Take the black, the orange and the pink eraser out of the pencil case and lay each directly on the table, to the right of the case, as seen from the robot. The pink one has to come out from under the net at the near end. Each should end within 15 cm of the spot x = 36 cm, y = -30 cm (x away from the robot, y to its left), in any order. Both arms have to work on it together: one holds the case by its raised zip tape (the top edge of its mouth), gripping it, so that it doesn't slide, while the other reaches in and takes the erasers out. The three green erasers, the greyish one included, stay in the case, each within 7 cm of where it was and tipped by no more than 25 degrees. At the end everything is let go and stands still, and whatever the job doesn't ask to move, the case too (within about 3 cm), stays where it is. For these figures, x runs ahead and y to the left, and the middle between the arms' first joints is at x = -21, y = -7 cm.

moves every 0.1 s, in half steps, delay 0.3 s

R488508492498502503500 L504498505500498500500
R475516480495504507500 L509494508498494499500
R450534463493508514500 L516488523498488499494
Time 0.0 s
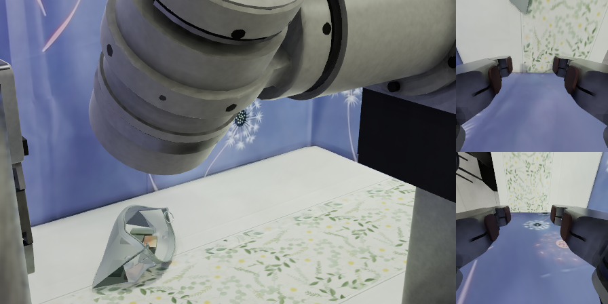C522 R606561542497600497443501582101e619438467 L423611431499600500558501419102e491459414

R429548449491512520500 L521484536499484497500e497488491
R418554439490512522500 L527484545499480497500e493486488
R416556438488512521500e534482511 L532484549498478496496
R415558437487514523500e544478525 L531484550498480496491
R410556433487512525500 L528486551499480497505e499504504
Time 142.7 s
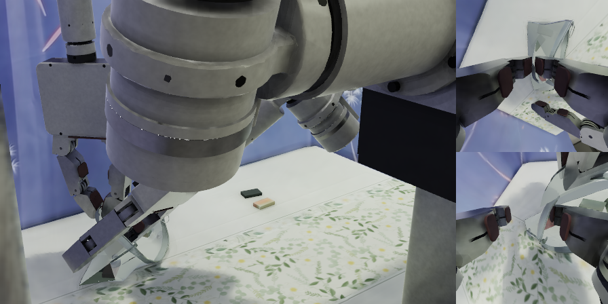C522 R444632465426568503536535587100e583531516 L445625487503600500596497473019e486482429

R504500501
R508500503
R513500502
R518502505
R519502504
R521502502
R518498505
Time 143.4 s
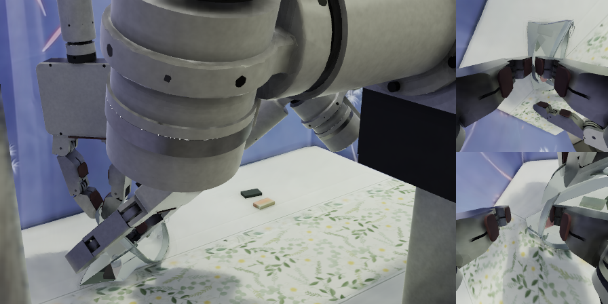C522 R446632464426568502535535587100e584531517 L445625487503600500596497473019e486482429

R514494512
R511496515
R510496521
R510496521
R508498520
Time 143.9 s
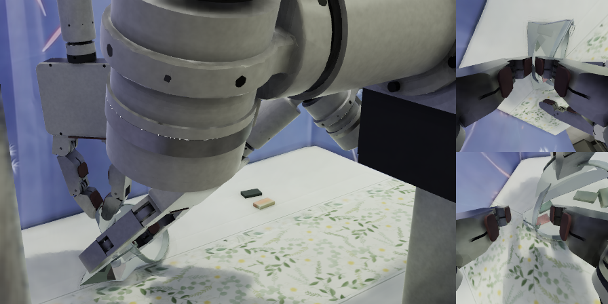C522 R451633466427568502535536586100e587531521 L445625487503600500596497473019e486482429

R505500513
R503498509
R502498504
hold
hold
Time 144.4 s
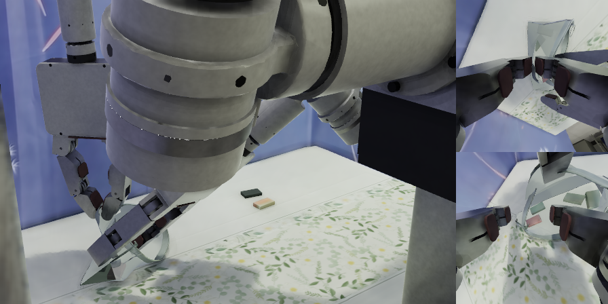C522 R454632470427568502536535586100e589530524 L445625487503600500596497473019e486482429

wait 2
R499498494503496502500
R500498490506492502500
R500498483509486501500
R497496479512480503500
R497500479513478506500
R498506482513480506500
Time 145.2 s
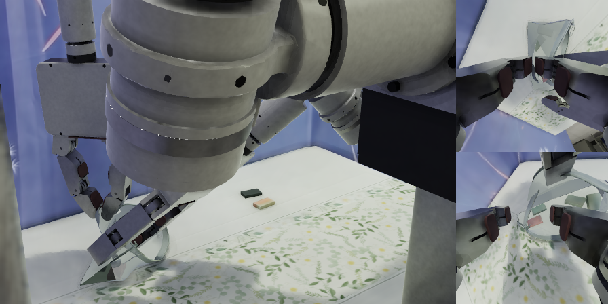C522 R453631469426567501532534589100e589530525 L445625487503600500596497473019e486482429

R499508484514480505500
R499506484514480505500
R499508484513480506500e510518510
R497508483513480506500e510522510
R493508485508484503500
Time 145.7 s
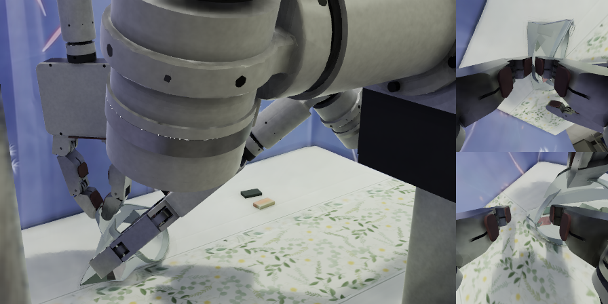C522 R453631462423564493512524596100e590529526 L445625487503600500596497473019e486482429

R489506488505490503500
R490504490503494502500
R494504491
R497500498
hold
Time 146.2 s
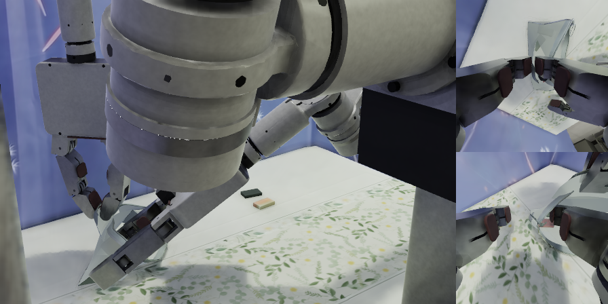C522 R451633459422561488497516599100e591532527 L444625487503600499596497473019e486482429

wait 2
R502500501
R505500503
R507502507
R509502511
R508502510
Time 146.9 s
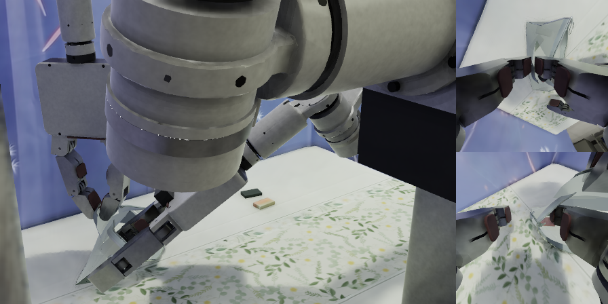C522 R451633459422562488497515599100e591533526 L444625487503600499596497473019e486482429

R505500506e509512508
Re507512505
hold
hold
hold
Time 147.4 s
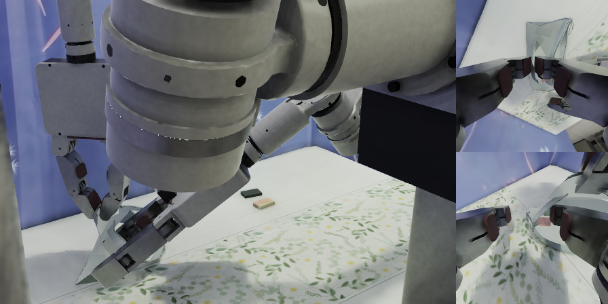C522 R452633461422561488496514599100e593534528 L444625487503600499596497473019e486482429

R498506499
R496510495
R498510496
R498506499
R500504500
R500504500
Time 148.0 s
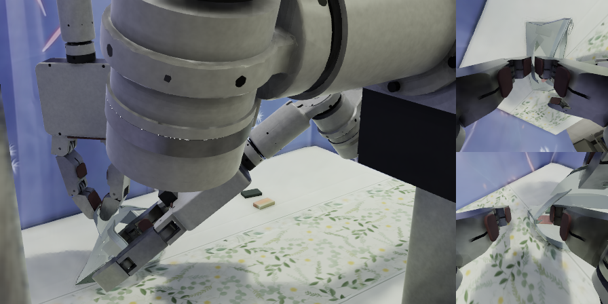C522 R452634460422561488496515599100e593535528 L444625487503600499596497473019e486482429

R504504498
R508502496e507512505
R511502495
R511502495
R511502495
